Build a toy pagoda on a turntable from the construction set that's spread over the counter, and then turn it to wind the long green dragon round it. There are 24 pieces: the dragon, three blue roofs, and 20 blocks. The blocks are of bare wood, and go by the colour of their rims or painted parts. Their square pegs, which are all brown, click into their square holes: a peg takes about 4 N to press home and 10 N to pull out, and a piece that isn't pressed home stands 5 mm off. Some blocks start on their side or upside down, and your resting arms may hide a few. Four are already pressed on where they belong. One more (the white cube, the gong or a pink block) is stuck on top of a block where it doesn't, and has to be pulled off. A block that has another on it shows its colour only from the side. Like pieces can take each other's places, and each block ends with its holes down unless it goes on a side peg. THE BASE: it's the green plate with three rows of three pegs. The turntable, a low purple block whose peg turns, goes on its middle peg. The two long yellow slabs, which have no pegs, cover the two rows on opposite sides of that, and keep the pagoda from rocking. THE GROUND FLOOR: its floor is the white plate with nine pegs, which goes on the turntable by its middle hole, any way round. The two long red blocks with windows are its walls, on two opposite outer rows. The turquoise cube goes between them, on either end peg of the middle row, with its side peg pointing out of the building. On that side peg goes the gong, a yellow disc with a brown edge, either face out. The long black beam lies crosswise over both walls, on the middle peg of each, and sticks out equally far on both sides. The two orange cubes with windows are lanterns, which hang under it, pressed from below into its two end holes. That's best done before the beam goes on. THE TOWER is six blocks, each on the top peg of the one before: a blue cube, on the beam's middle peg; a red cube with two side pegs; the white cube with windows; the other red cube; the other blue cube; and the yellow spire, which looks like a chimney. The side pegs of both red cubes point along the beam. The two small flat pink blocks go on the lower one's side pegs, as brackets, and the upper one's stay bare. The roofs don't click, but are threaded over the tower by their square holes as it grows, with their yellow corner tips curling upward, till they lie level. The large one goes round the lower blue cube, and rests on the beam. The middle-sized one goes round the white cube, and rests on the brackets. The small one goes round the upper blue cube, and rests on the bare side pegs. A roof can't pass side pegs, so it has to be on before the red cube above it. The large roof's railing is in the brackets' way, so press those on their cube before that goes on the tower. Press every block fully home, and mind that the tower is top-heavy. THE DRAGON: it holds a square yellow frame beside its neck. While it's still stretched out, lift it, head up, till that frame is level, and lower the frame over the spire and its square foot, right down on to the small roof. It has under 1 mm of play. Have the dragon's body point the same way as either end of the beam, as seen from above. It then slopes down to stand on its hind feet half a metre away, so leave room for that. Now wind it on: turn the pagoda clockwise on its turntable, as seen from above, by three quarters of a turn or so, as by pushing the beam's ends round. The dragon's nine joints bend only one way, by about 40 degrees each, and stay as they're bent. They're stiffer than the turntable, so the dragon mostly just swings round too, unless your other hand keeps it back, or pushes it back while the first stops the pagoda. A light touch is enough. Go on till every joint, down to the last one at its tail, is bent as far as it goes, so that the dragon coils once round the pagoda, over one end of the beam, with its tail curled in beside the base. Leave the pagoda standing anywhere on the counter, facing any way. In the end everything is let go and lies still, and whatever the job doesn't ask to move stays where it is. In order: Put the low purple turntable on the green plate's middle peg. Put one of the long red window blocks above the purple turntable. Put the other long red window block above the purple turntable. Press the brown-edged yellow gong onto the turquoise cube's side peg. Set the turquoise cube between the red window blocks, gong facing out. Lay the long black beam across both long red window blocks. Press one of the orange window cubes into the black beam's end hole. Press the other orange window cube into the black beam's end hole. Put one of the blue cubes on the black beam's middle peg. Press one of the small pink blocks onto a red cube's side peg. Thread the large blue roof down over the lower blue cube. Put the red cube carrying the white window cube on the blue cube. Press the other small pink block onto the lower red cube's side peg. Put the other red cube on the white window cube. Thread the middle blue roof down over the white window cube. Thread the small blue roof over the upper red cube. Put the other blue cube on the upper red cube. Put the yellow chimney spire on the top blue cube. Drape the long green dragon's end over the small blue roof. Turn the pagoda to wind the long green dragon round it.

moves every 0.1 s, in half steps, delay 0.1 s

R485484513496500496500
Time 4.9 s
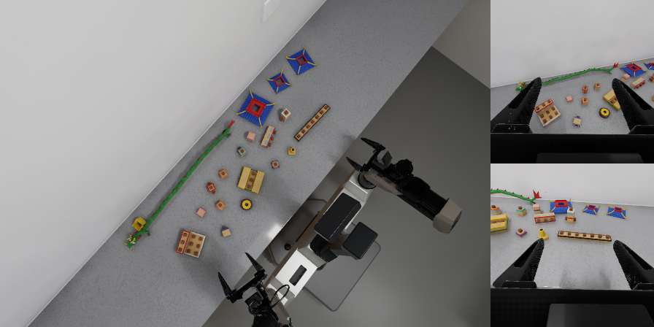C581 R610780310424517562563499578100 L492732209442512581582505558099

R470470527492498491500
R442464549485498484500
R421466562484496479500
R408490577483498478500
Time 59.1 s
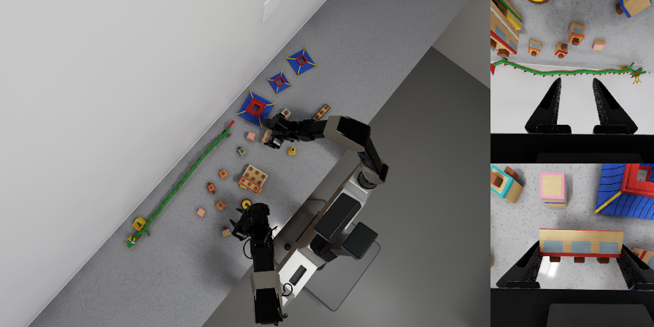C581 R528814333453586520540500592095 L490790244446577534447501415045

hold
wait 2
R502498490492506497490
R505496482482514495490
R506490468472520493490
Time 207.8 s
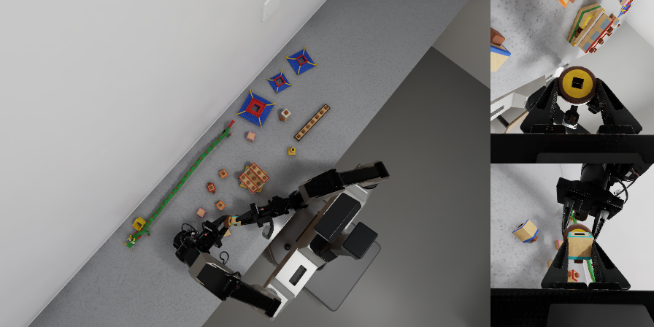C581 R493793237406509468477414545031 L484797239562546564484428568051

R499476496497498505490 L510512494497496487490
R499476496497498505490 L510518496497496487490
R499476496497498505490 L508512500497498487490
R499474496497498505490 L507506502497498487490
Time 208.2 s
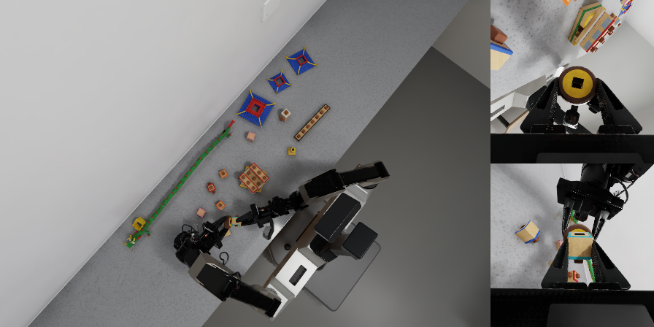C581 R494794236406509467476414545031 L484797238562546564484428567051

R497474497497498505490 L508506500498498486490
R497474497497498505490 L510508502498498486490
R499474496497498505490 L510508502498496486490
R499472496497498505490 L508508500498496486490
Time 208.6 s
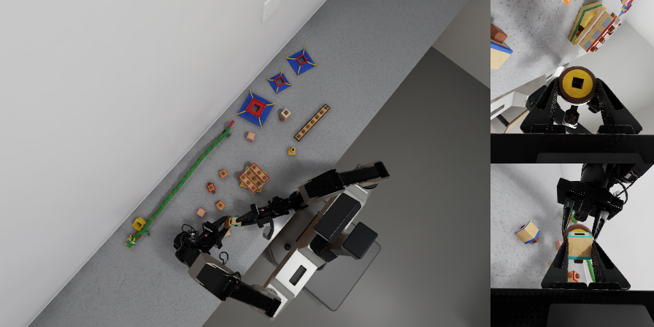C581 R493794236406509468476414545031 L484797238562546564483428568051

R499472496497498505490 L508508500499498487490
R499474496497498505490 L508508500498498489490
R497476497497498505490 L508508500498498489490
R497474497497498505490 L508508500498498489490
R499474496497498505490 L508508500498498489490
R499472496497498505490 L508508500498498489490
R499474496497498505490 L507508502498498489490
R497474497497498505490 L508508500499498487490
R497474497497498505490 L508508500499498490490
R499472496497496505490 L508506500498498489490
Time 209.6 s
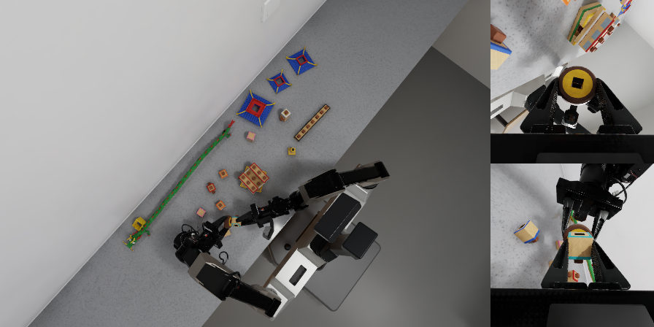C581 R493794236406509468476414545031 L484797238562545564483428567051

R499472496497496505490 L508506500498498491490
R498474494497498505490 L508506500498498491490
R499474493497496505490 L508506500498500491490
R498472494497496508490 L508506500499500490490
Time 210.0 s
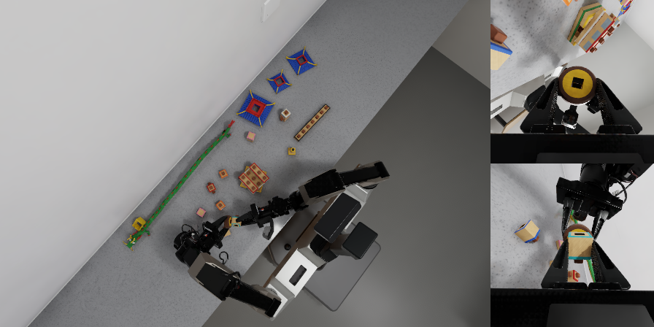C581 R493794236406509468476414545031 L484798238562545564482429568051

R498472494497498508490 L508506500499500490490
R499474493497498505490 L507506502499498490490
R499474496497496505490 L507504502498498491490
R499472496497496505490 L508504500499498493490
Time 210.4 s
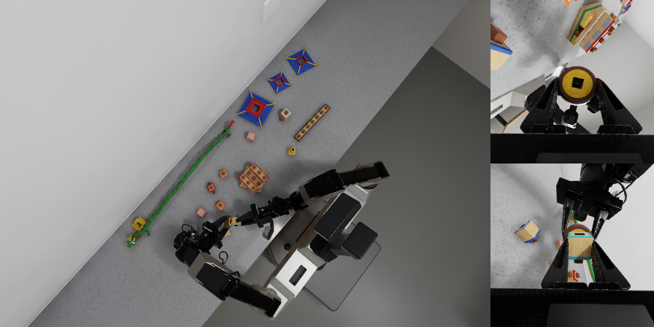C581 R493794236406509468476414545031 L484798238562545564482429568051

R500472503497500505490 L523502501502496487490
R501472510498502504490 L538498501505496485490
R501474507 L534498499502498485490
R498472504497500505490 L527500497498500489490
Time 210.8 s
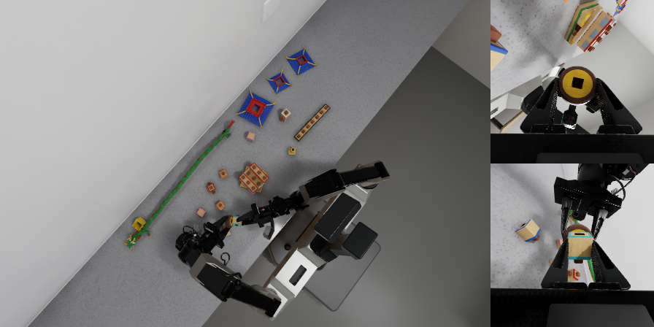C581 R494794237406510468476414545031 L486797239562542567479427565051

R494474505497500505490 L518502500496500490490
R494474505497500505490 L517502498496500490490
R499468496497498508490 L507508499498500494490
R502462487495494510490 L496512498499498499490
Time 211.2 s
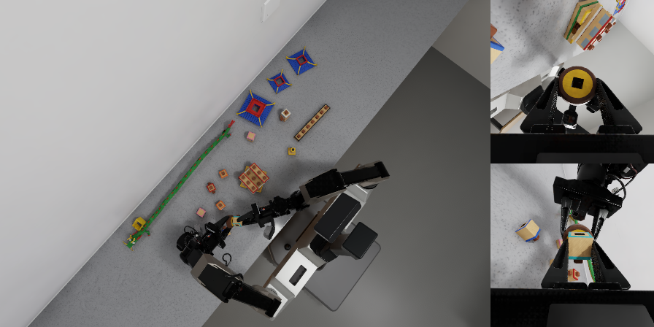C581 R495794237406510468476414545031 L486797239561542567479427565051

R504464486497494508490 L492512500
R504464486497494508490 L492512500500498497490
R501464489497494508490 L496510498
R500464492497496508490 L496510498
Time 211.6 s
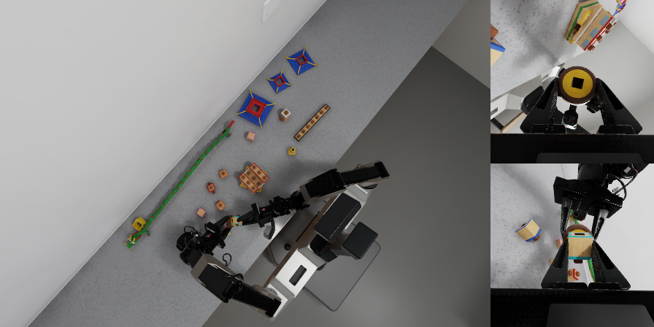C581 R495794237406510468476414545031 L486797239561542567480426565051

R502466490495496507490 L496510498499496496490
R502466490495496507490 L496510498499496496490
R501464489497494508490 L497510497499498496490
R501464489497494508490 L500508497499498493490
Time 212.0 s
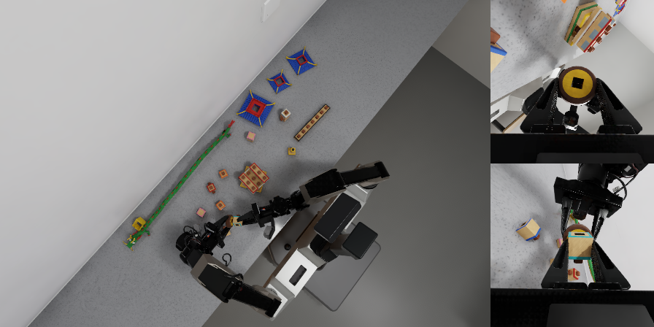C581 R495794237406510468476414545031 L486798239560543567481426564051

R501466489495494507490 L500508497499498493490
R501464489495496507490 L499508499499498493490
R500464492497496508490 L500508500499498493490
R500464492497496508490 L499508499499498493490
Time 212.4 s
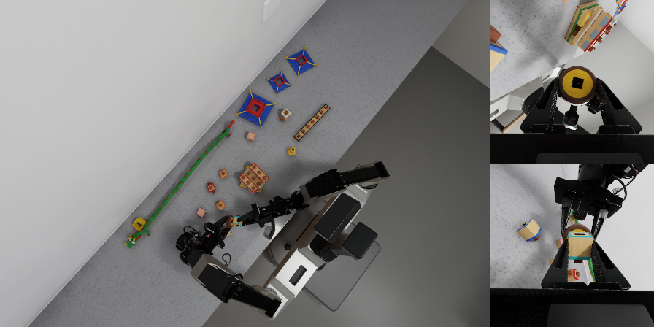C581 R495794237406510468475414544031 L486798239560543567480426565051

R500466492495496507490 L500508497498498494490
R500466492497496508490 L500508500498498494490
R500466492497496508490 L501508499500498494490
R501466489495496507490 L501508499500498494490
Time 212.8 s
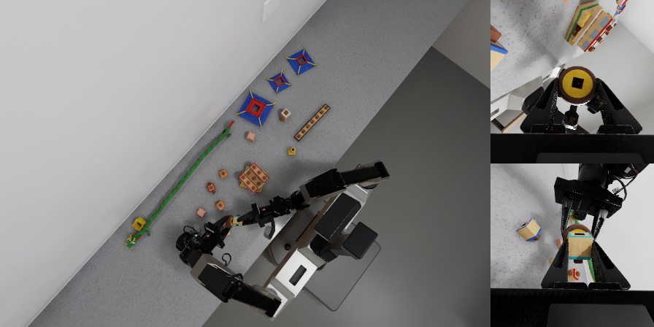C581 R495794237406510468475414544031 L486798239560543567480427565051

R499468496495498507490 L518504500501498486490
R497470500497500505490 L535500501503498476490
R497470500497500505490 L530502500501498480490
R499468499497498505490 L520504498499500487490
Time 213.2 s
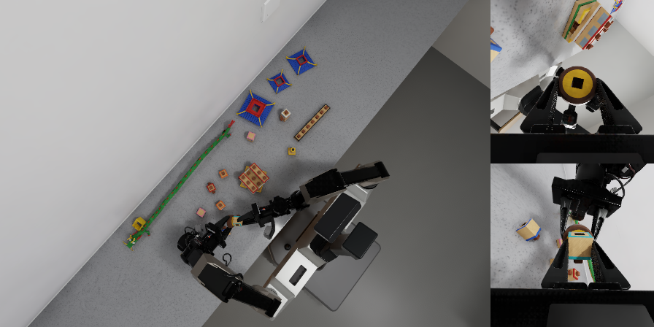C581 R495794237406511468475414544031 L488797239562538569476426563051

R497468497497498508490 L516504499498500491490
R497466497497498508490 L513504499496500490490
R501462489495496510490 L503506500499500493490
R504456480494492511490 L492512500500498497490
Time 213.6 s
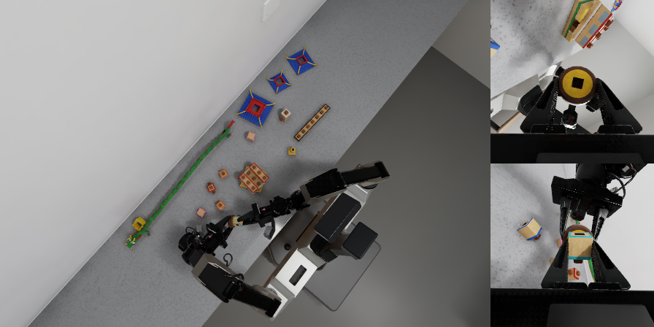C581 R495794237406511468475414544031 L488797239562539569477425563051

R505456479494492511490 L489514499
R505454479494492511490 L489514499500496497490
R505454479495492510490 L490512501
R505454479495492510490 L492512500
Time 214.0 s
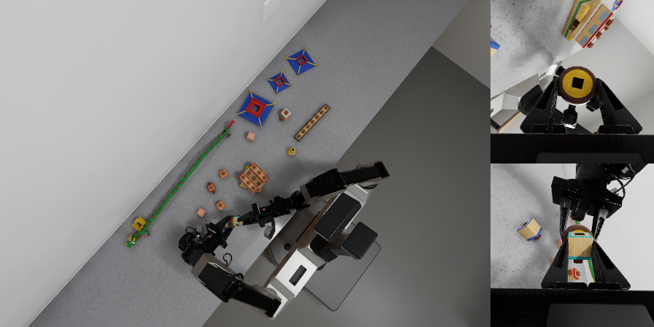C581 R495794237406511468475414544031 L488797239562539568477426563051

R505452479494494511490 L492512500
R505452479494494511490 L490512501
R505452479494492511490 L490510501
R505452479494492511490 L492510500
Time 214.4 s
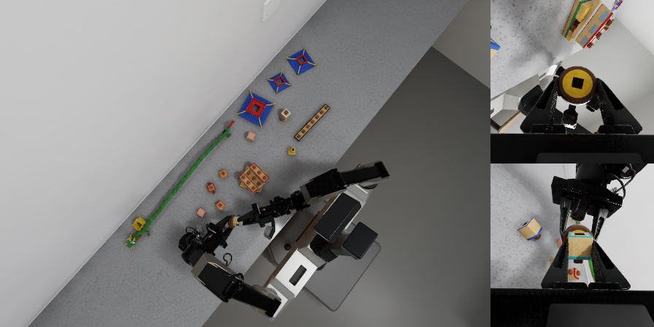C581 R495794237406511468475414544031 L488797239562538569477426563051

R505452479494492511490 L492510500
R504452480494492511490 L492510500
R504452480494492511490 L492510500
R505452479494492511490 L492512500
R505452479494492511490 L492510500
R505452479494492511490 L492510500
R505450479495492512490 L492508500
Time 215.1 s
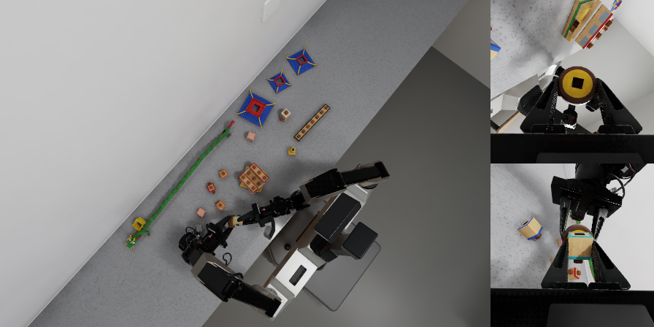C581 R495794237406512468474414544031 L488798239562538569476426562051

R505450479495492512490 L493506498
R505452479494492511490 L492506500
R505450479494492511490 L492508500
R505452479495492512490 L492506500
R505452479495492512490 L490506498
R505452479494492511490 L490508498
R505452479494492511490 L492508500
R505452479494492511490 L492508500
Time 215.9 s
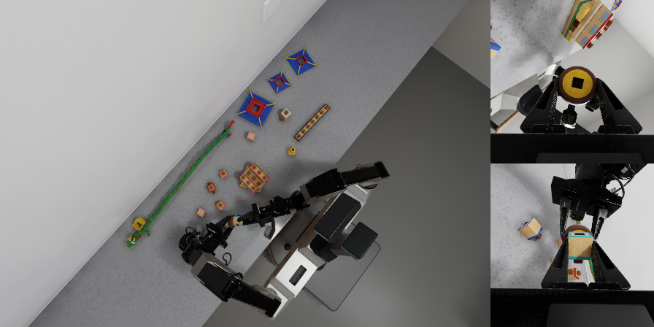C581 R495794237406512468474414544031 L488798239562538569475426563051

R500500500500500500490 L500500500500500500490
hold
R500494497
R499490499
R499490499
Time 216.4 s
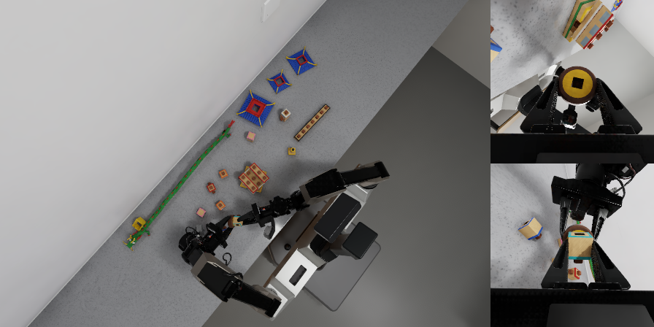C581 R495795237406512468474414544031 L488798239562538569476426563051

R499490499
R499488499
R499490499500500503516
R499490499500500503516
R500490497499498501513
R500494500
R499494501
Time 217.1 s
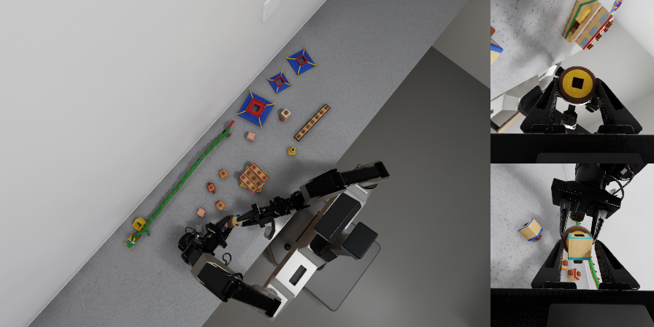C581 R495794236406511467475414544046 L488798239561538569476426563051

R499494501
R498496504
R519494512
R539494519
R555494526
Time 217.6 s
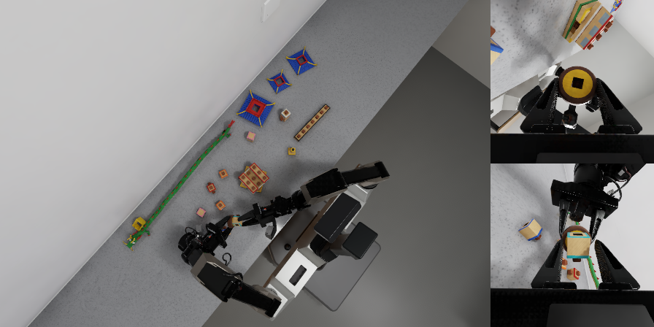C581 R498793237406510467475414544046 L488798239561538569476426563051

R562496531
R540498521
R514498509
R498496504
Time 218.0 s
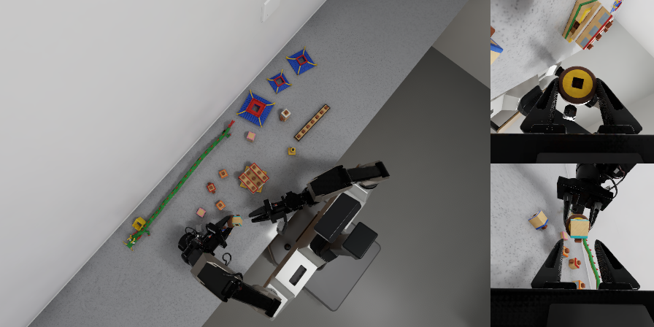C581 R507794240406511467474414544046 L488798239561538569476426562051

R498496504
R498496504
R498498504
R498496504
R497496503
R497496503
R498498504
R498498504
R497496503
R497496503
R498498504
R498500504
R498504504500502500500
R498504504
R498504504
R498502504
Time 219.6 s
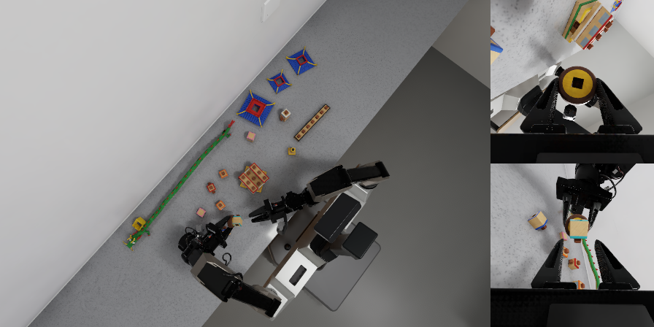C581 R507794240406510467475414544046 L488798239562538569476426562051

R498500504
R498500504
R497500505
R497500505
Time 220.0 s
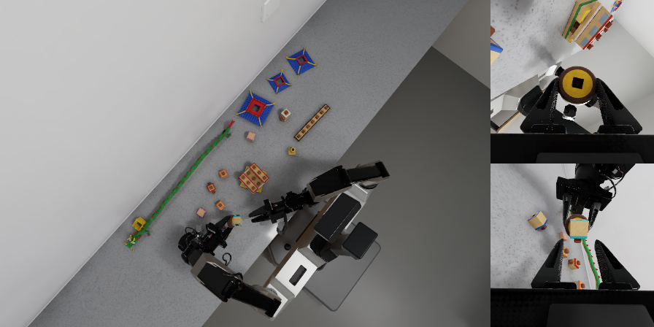C581 R507794240406510467475414544046 L488798239562538569476426562051

R497500505
R498500504
R498500504
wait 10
R509500516495502494530
R521500532489502488530
R527496543487502485517
R529496544485502486500
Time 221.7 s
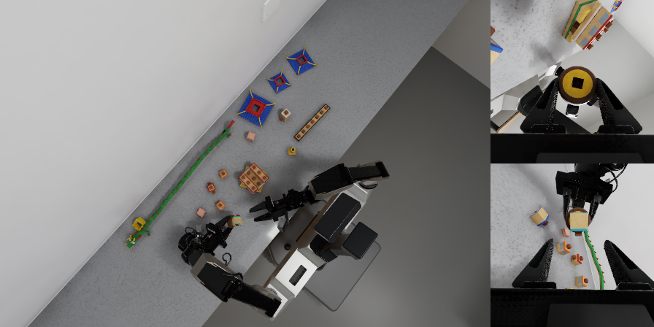C581 R510794245406514468470419550075 L488798239562538569476426562051

R529498541485502486500
R530500543485502486500
R532498542487502488500
R532498542488504487500
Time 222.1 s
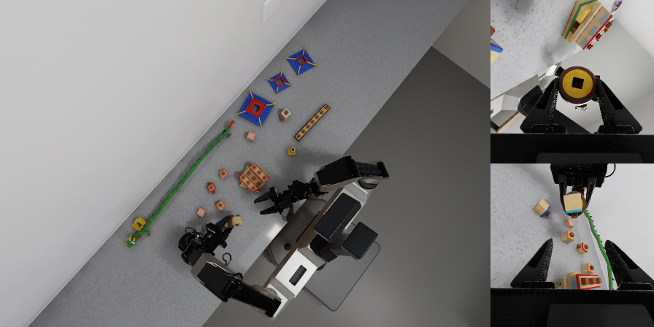C581 R515793253407519467464428559075 L488798239562538569476426562051

R530498540487504485500
R530494540485502486500
R530494543487502488500 L510496515505502512490
R530496543487504488500 L521490530510502523490
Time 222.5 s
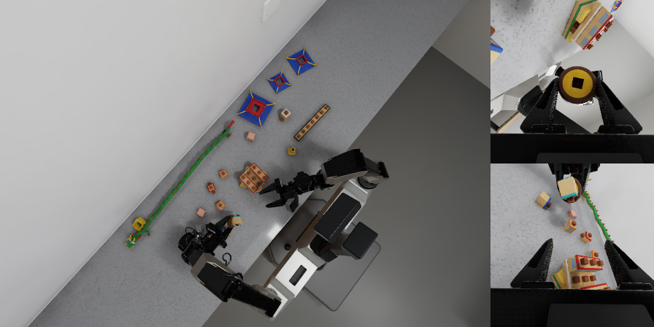C581 R521793261409524467459438566075 L487799240560539570476425562051

R530496543487504488500 L543476548517504541490
R530494540487504488500 L553464560523506549490
R530494543485504486500 L564456569529508557490
R530492543487504488500 L568454571529508557490
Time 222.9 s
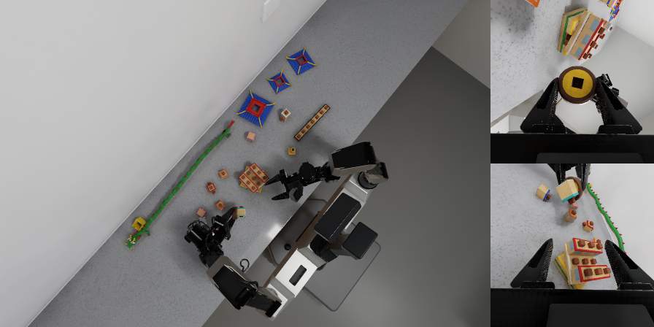C581 R527792269411529466456449573075 L493796251547548574500416554051

R529492544487504488500 L572456569529510554490
R529494541487504488500 L571458571528510553490
R527494543487504488500 L571462571527508551490
R527494543487504488500 L571462571525508550490
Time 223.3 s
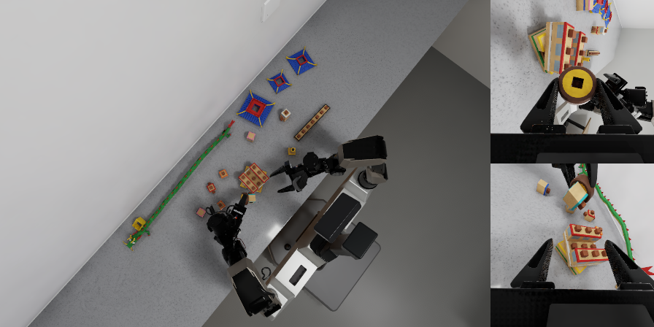C581 R532791277413534465453460579075 L503790265529550582534415540051

R527492546487504488500 L574464571525510550490
R527492546487504488500 L572464572525510550490
R526492547485506489500 L572466575525508550490
R526494544485504489500 L572470575523508549490
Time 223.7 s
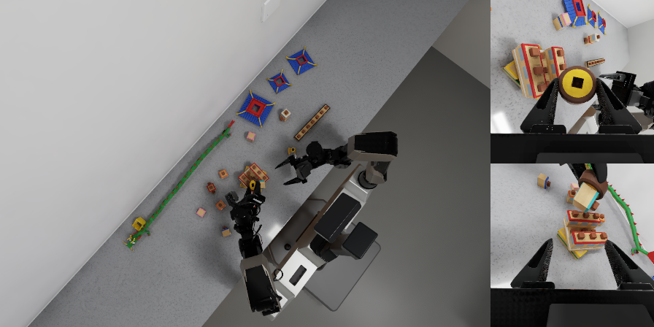C581 R538791285415538463452473583075 L513784278513544589564428526051

R526494544485504486500 L574472574523508549490
R523494547485504486500 L572472575523508549490
R521492548485504489500 L571476574523506549490
R523494547487504488500 L569478575524506548490
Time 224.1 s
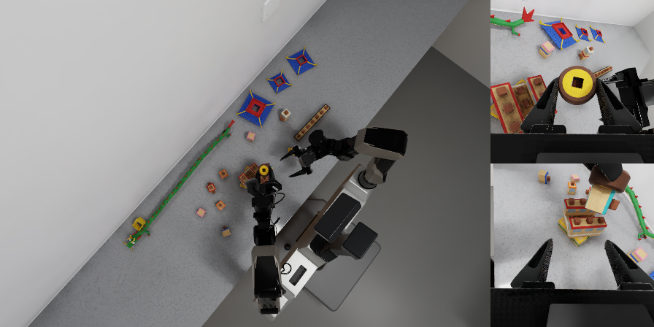C581 R543791293419542460451487586075 L524778292501533594588454515051

R523494547487504488500 L571480574523506547490
R523492547487504488500 L568482573520506547490
R524496551485504486500 L560486564517504541490
R525496552482504486500 L551488554516504534490
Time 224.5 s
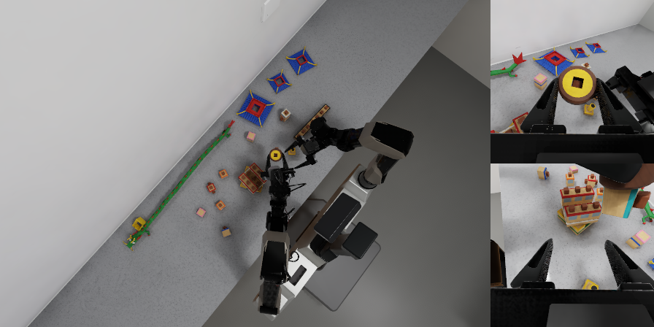C581 R548791301423546457452501588075 L534773306495518598598485508051

R528496558480506483500 L541494544513502526490
R530498561477506483500 L533494537510502523490
R538494573467506478500 L521496521506502513490
R545490581459508472500 L511498509
